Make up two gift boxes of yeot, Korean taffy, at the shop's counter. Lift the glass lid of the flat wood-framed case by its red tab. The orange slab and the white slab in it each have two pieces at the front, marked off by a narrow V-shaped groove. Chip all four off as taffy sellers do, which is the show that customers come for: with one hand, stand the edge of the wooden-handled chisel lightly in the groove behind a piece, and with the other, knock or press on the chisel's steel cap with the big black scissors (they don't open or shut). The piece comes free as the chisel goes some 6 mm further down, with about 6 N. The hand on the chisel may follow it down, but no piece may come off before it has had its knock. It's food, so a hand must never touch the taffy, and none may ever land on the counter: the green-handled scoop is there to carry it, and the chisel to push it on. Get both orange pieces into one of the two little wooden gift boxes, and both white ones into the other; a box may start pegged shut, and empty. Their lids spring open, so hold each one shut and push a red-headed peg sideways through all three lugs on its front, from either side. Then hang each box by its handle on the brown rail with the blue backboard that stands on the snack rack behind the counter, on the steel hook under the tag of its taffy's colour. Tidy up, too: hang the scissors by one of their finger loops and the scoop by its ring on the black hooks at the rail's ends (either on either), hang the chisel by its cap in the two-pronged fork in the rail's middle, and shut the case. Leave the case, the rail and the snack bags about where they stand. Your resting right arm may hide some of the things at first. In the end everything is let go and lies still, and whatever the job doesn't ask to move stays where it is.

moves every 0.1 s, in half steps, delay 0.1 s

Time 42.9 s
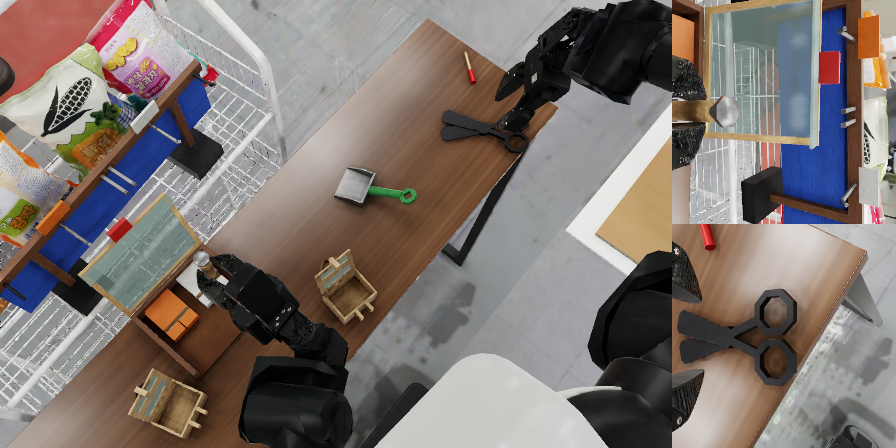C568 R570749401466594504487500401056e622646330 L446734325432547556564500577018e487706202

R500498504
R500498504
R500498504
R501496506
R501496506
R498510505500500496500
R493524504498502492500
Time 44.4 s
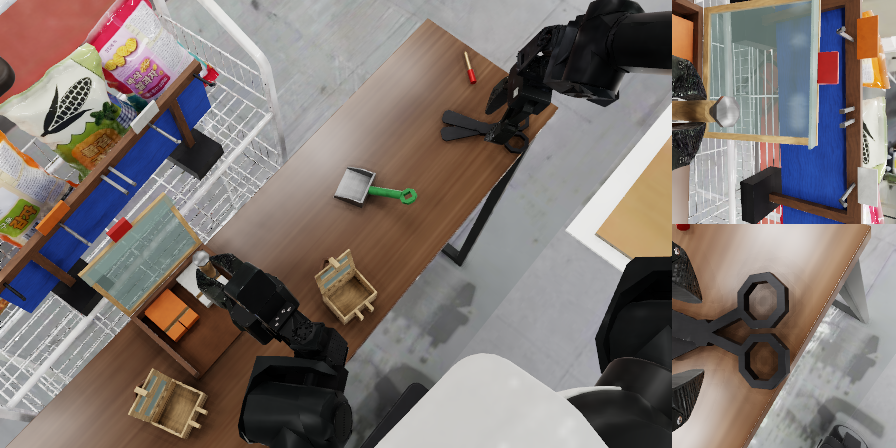C568 R568760400472596503486499401056e605635342 L446734325432547556564500577018e487706202

R493510508
R495508507
R497502508502500499460
R497498508502500499460
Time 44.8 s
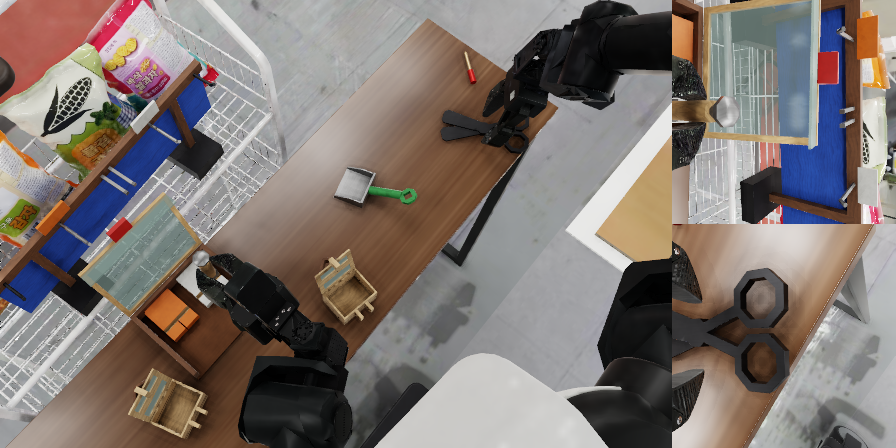C568 R567762401473596503486499401052e603635343 L446734325432547556564500577018e487706202

R495496507500500500460
R496496506500500500471
R496498506502500499477
R496498506503500501477
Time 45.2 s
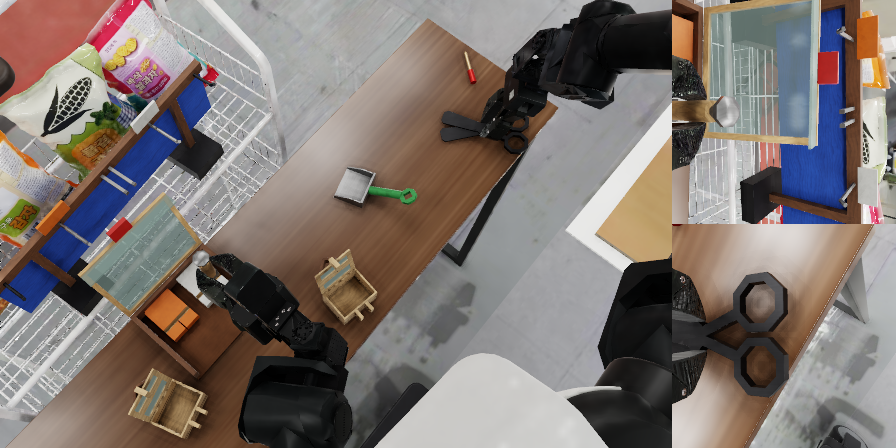C568 R567762401473596503486499401024e602635343 L446734325432547556564500577018e487706202

R496496506503500501477
R497496504
R497498504
R498498505
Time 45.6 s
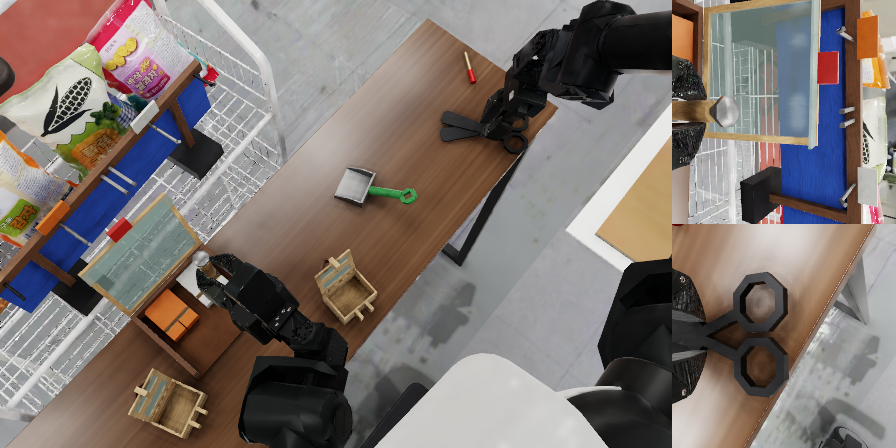C568 R567762401473596504486500401024e603635343 L446734325432547556564500577018e487706202

R496496506
R496496506
R496498506
R498498505
R498498505
R498496505
R496496506
R498498505
R498498505
R496496506
R496484506
R496472506
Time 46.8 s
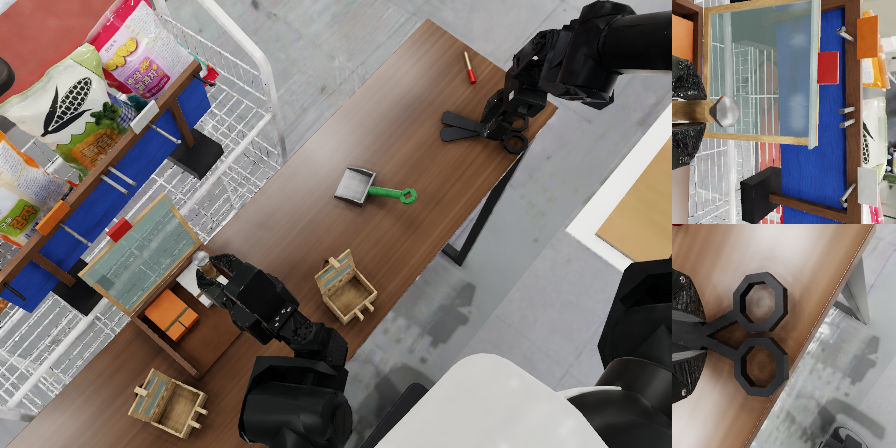C568 R567762401473596504486500401024e603635343 L446734325432547556564500577018e487706202

R484446499497506504490
R471428492492514506490
R434424479485532514490
R408428467478548519490
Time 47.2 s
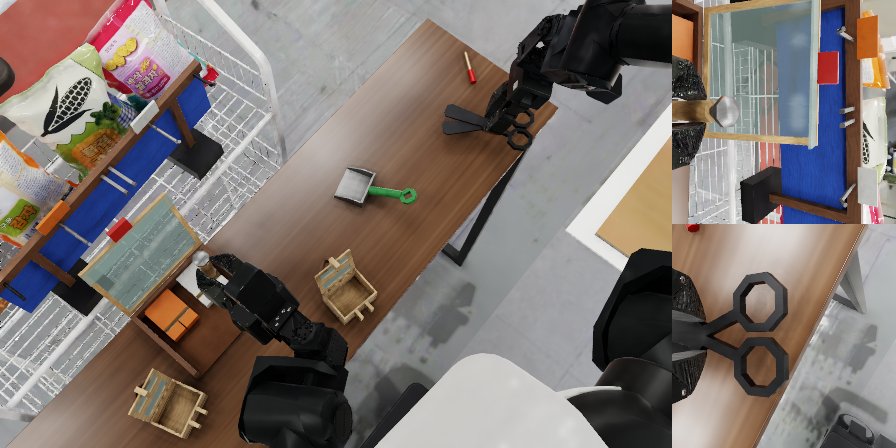C568 R565752398472596501476494403024e609633340 L446734325432547556564500577018e487706202

R394434452470556521490
R390438449466560521490
R390440449460560519490
R397446448457560517490
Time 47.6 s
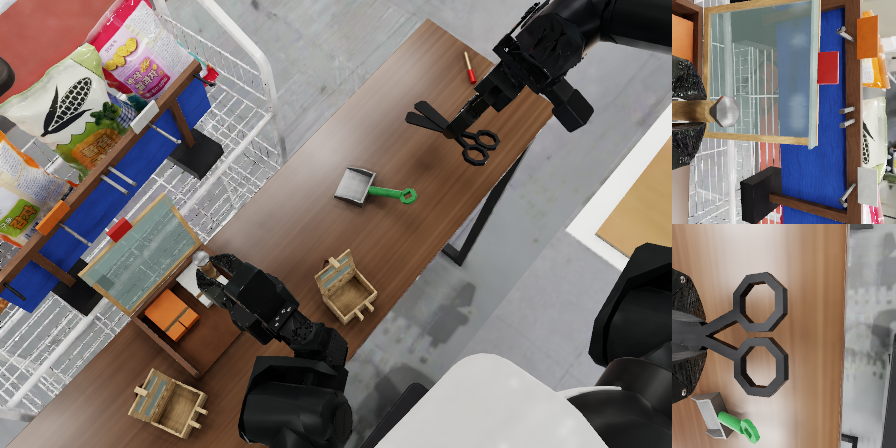C568 R544740386457590493442466426024e609631340 L446734325432547556564500577018e487706202

R400448451457558512490
R401448448454556511490
R400448446451554513490
R401450444448554512490
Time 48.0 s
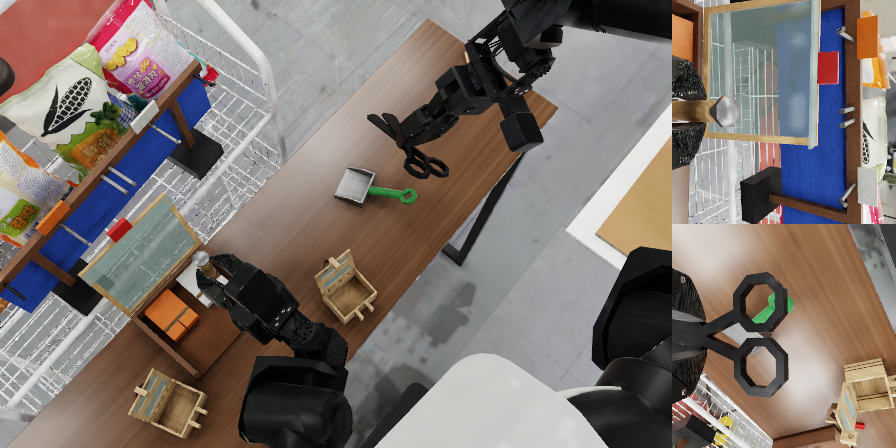C568 R523729374443581485424441473024e606629341 L446734325432547556564500577018e487706202

R400452442445552507490
R400454437443548506490
R400454437441544507490
R401454435440542505490
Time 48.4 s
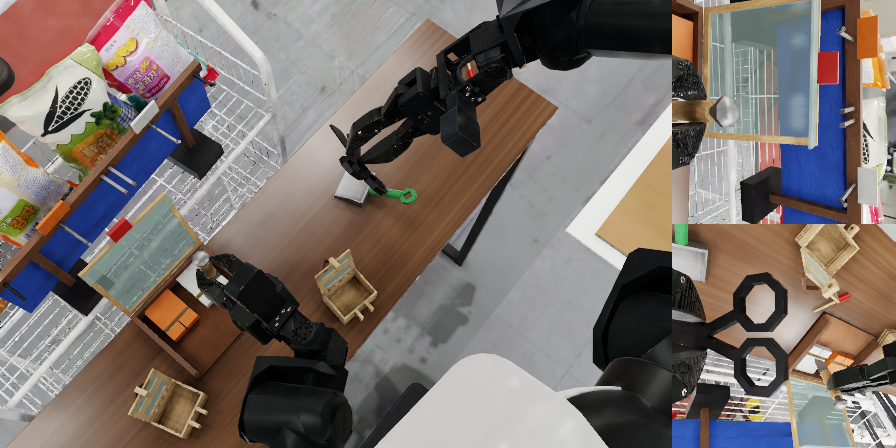C568 R502719363431569478428437529024e604629342 L446734325432547556564500577018e487706202

R403454434436540502490
R397450430435538503490
R398450432434534501490
R398452432433532499490
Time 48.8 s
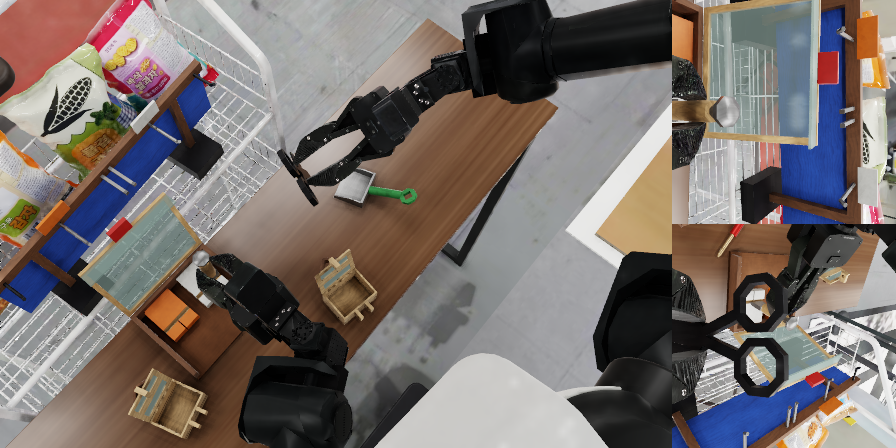C568 R481709350421555472446461574024e598627344 L446734325432547556564500577018e487706202

R396450433432528498490
R397450430430526498490
R402456432437520498490e437508513
R408468436444516499490
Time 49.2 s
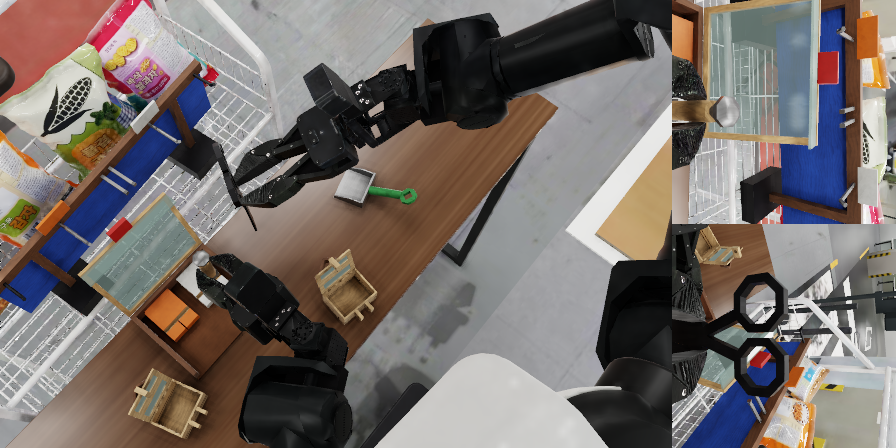C568 R461699337415540466465506594024e586625347 L446734325432547556564500577018e487706202

R423488446464510500490
R441510456482504500490
R461516475494502501490
R475512485
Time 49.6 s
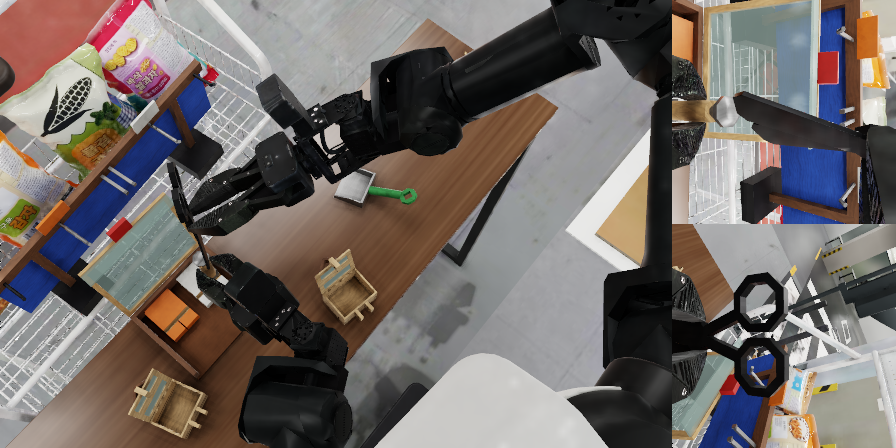C568 R447699327413532463472528592024e575628348 L446734325432547556564500577018e487706202

R488502497
R491496500
R495492503
R494492501
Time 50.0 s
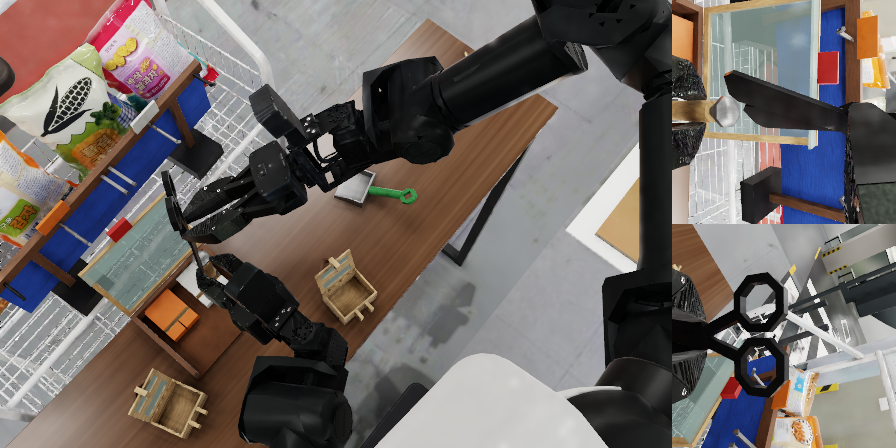C568 R446700326413532464472528592024e572629348 L446734325432547556564500577018e487706202

R496492500
R496492500
R496494500
R494494501
R494494501
R494492501
R494492501
R494492501
R496492500
R502500499500502500490 L504512503
R511508495497506499490 L506524504500502500490
R503510501 L500526509e474494506
R491512509 L490518512e463490511
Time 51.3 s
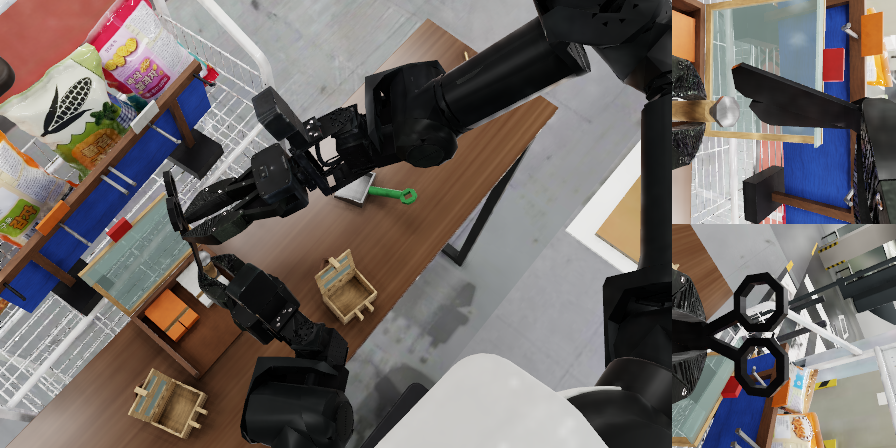C568 R446701326412532465475529592024e572630349 L447737326432547557564500577018e487706202

R487514511 L485510510
R492514506 L494510505
R497516499 L501512502
R497514499 L502508499e470492503
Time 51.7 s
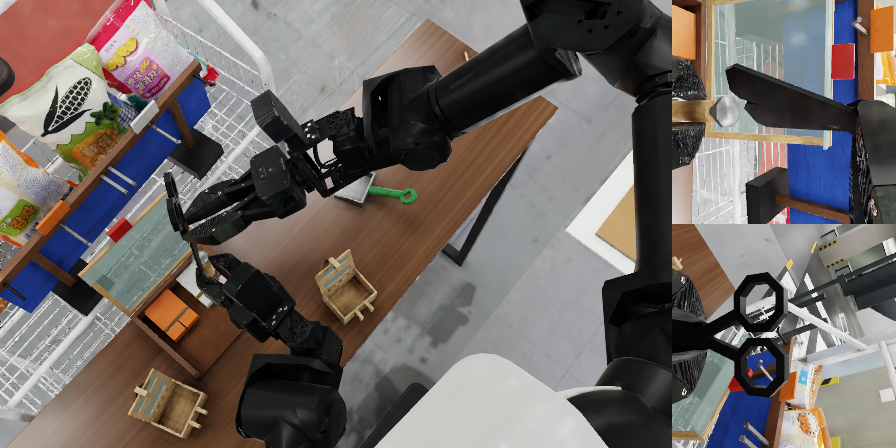C568 R445705327412532466475530592024e570632349 L445739327432547557564500577018e482705204

R497522499 L503504501e464490504
R498530501
R500526500 L499500503
R498514501 L500504500
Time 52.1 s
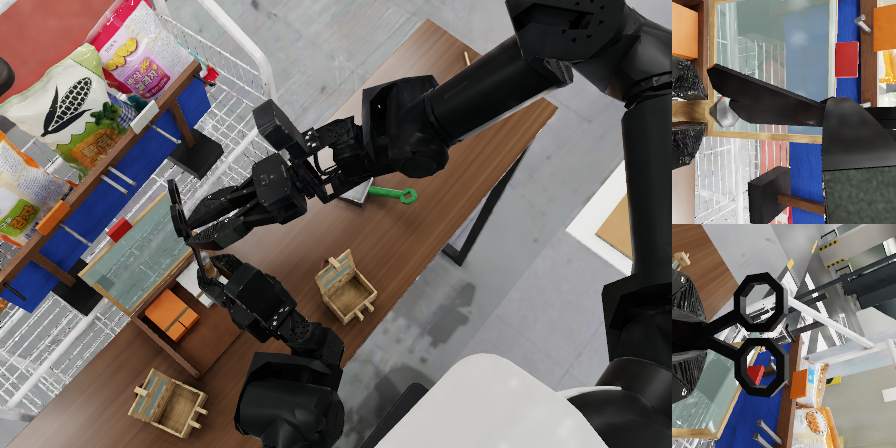C568 R445709327412532466475530592024e568634348 L445740327432547557564500576018e478704204

R499508498 L501506497e479492503
R503510496 L501508497e475492503
R505510496 L502508499
R505510496 L504508498
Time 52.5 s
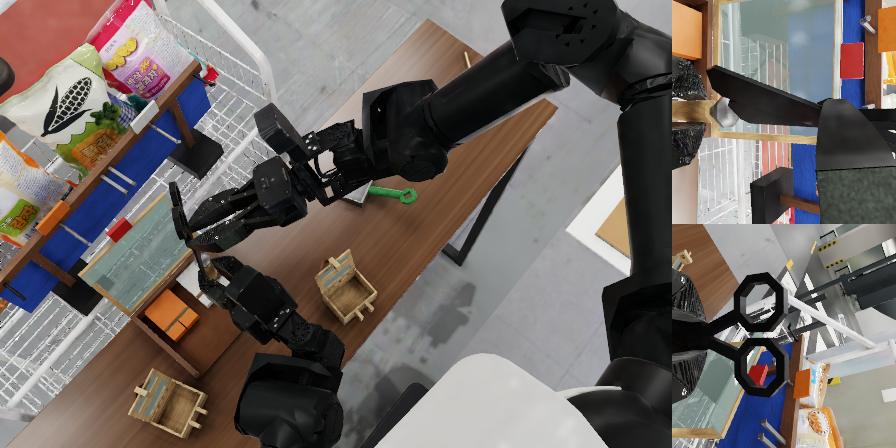C568 R445711327412532466475529592024e568635348 L445741327432547557564500577018e475703204

R509494491 L509506491
R516478488 L516502488
R524470481 L526500481e490500489
R525470479 L531500476e491500486
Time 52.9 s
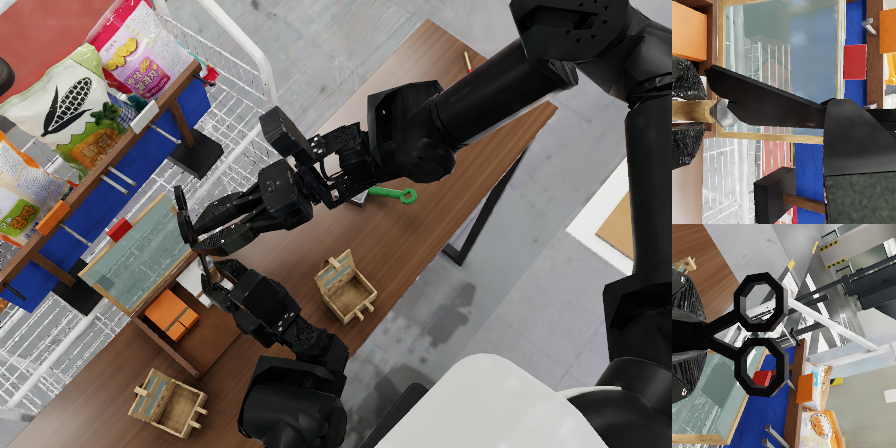C568 R448709325412532466475530592024e571634349 L447741325432546557564500577018e475703203

R514468484 L519488489
R501462497 L503474501
R470466501 L473478500
R448478499 L445482498
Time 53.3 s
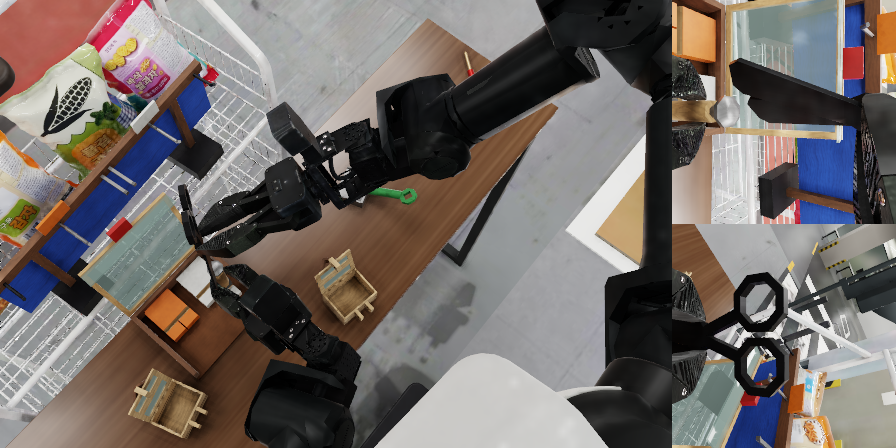C568 R449704323412532466475530592024e574631349 L450739323432547557565500576018e473703202

R446492491 L445496491
R461504492 L458502492
R480514496 L479512494
R491514500 L490514498
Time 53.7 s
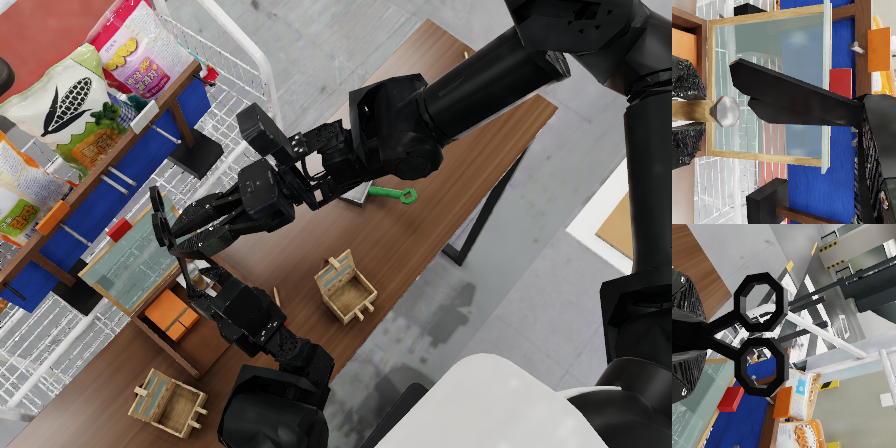C568 R441703321412532465475530592024e567631348 L441738322432547557564501576018e469701200

R496516502 L498512501
R496514502 L503508501e491494504
R498522501 L503506501e488494503
R497530499
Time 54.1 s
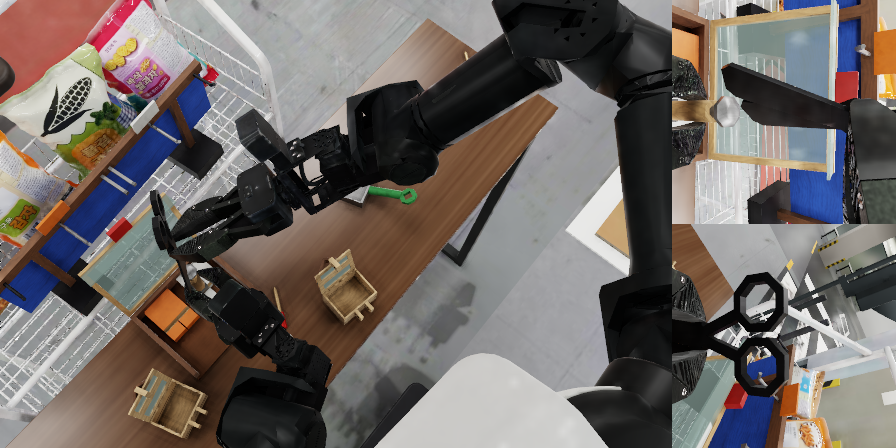C568 R441706322412532466475530592024e565633348 L441740322432547557564500577018e468701200

R499526498
R499514498 L499502498
R499508498 L501504497
R501510497 L503508496
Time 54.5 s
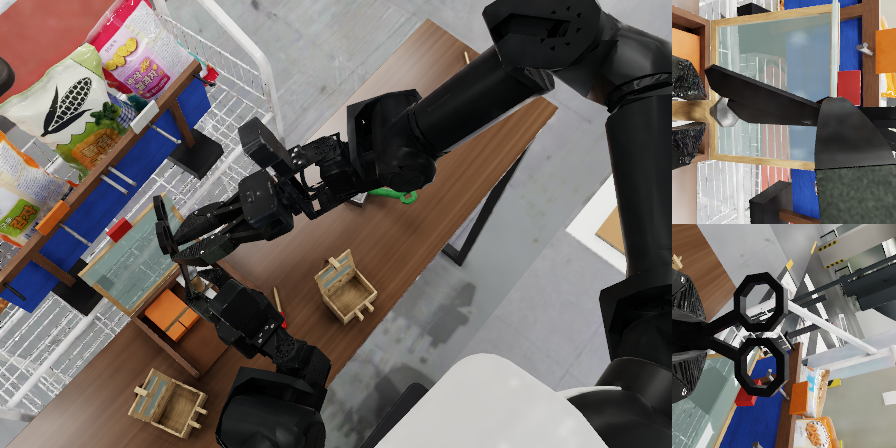C568 R440710321412532466475529592024e564635348 L441740322432547557564500576018e467701200

R503512496 L503510496
R505512496 L505512496e495498503
R508496494 L508508494e493496499
R512480492 L512504492
